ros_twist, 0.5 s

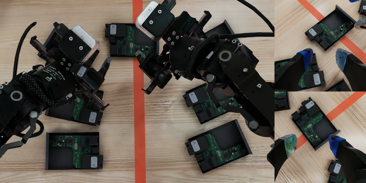R 350 -23 66, 42 51 -75, 78 -63 1, 49. L 332 68 66, 57 -52 -64, -69 -73 -3, 36. Camera 152 -7 705, 17 1 -99, -1 -100 -1

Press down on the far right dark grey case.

right_twist: {linear: {x: 0.037, y: -0.125, z: 0.006}, angular: {x: -0.01, y: 0.03, z: -0.15}}
right_gripper: {position: 0.019}
left_twist: {linear: {x: -0.004, y: -0.139, z: 0.002}, angular: {x: 0.08, y: 0.07, z: -0.25}}
left_gripper: {position: 0.060}
